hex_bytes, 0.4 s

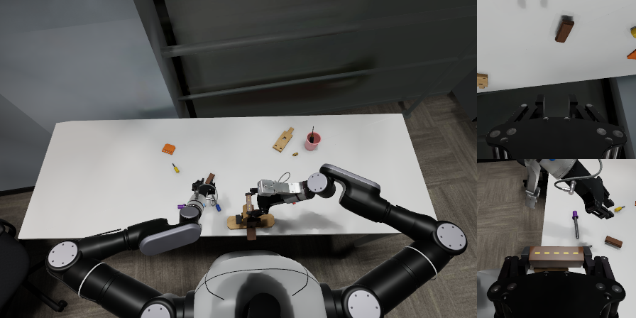R 20 890 254, -83 56 -4, -4 1 100, 57. L -145 977 366, 9 66 75, -98 -5 17, 27. Camera 1159, -2 90 43, 100 2 0

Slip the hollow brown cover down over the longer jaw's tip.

7747E28668097F37EFBE29728607C472EAC15EA92D
